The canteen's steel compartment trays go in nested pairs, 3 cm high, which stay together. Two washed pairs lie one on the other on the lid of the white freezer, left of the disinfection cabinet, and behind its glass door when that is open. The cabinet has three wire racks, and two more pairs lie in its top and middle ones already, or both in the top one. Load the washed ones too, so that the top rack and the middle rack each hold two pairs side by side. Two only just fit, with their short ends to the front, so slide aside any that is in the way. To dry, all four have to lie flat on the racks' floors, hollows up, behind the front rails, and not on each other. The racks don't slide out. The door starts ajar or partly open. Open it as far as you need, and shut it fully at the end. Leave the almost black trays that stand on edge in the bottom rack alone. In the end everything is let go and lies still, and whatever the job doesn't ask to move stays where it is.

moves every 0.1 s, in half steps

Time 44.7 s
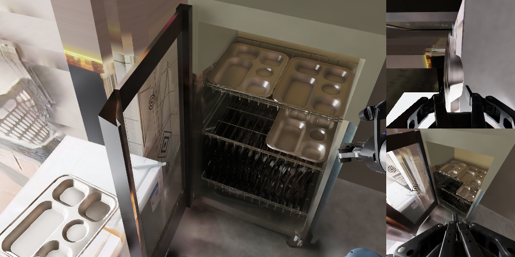C544 R587654397487567573598497520000 L396756384507500600501600500047

hold
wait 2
L498498500500500502460
L498498500500500502460
L498498500500500500460
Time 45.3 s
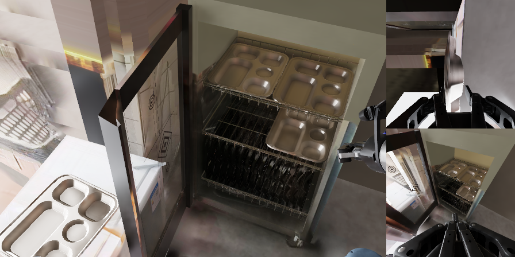C544 R587654397487567573598497520000 L396756384507500600500600500041

hold
L500498500500500500466
L500498500500500500469
L500490500500500500469
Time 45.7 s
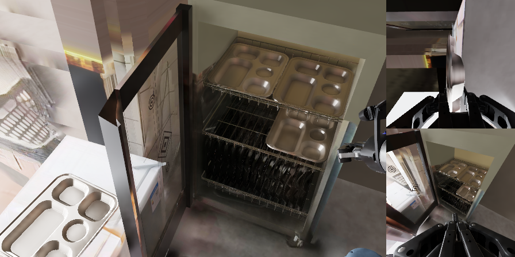C544 R587654397487567573598497520000 L396756384507500600500600500031

L500480500500500500469
L500452500
L500426502
L498394512
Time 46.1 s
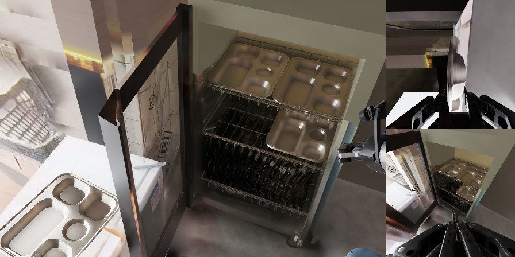C544 R587654397487567573598497520000 L396751384507500600500600500032

L499370522
L498346534
L498330544
L498336544
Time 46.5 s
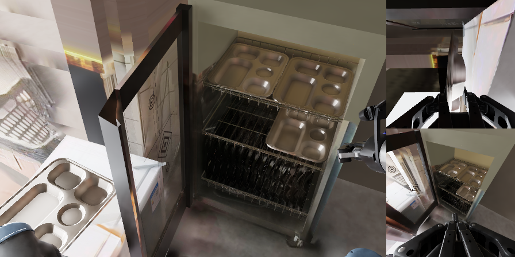C544 R587654397487567573598497520000 L395737387507500600500600500032

L498346544
L500378534
L499406526
L500440518
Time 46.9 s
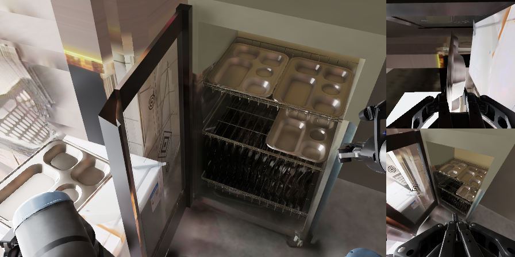C544 R587654397487567573598497520000 L395718392507500600500600500032

L499464510
L499480506
L500490502
L500494502
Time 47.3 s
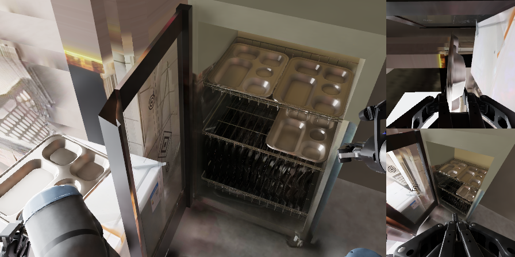C544 R587654397487567573598497520000 L395715393507500600500600500032

hold
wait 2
L496486501502502498490
L492474503504504499490
L483438506507510495490
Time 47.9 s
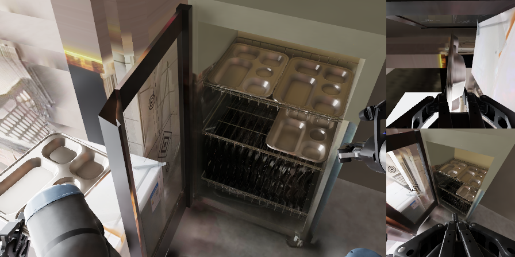C544 R587654397487567573598497520000 L395714393507500600500600500032

L474406511511514493490
L463360518516520488490
L457324525520526486490
L458294531522528483490
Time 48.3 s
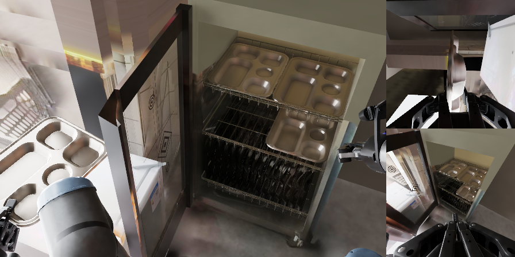C544 R587654397487567573598497520000 L391699395515493599505600506032

L461276537525530481490
L475264541525530479490
L488260545523528477490
L518262549521528478490
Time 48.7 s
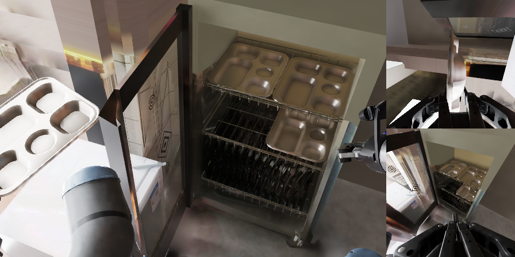C544 R587654397487567573598497520000 L387671400525481595515598515032

L542264552519526478490
L582278551516526484490
L612290551514526488490
L645310545511528495490
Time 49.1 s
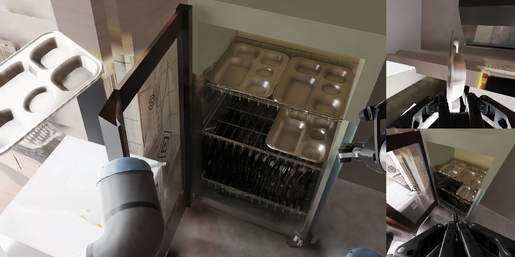C544 R587654397487567573598497520000 L394644406534473590524595520032

L666326541508528501490
L684342542503528506490
L696356545501528510490
L703370556496522512490
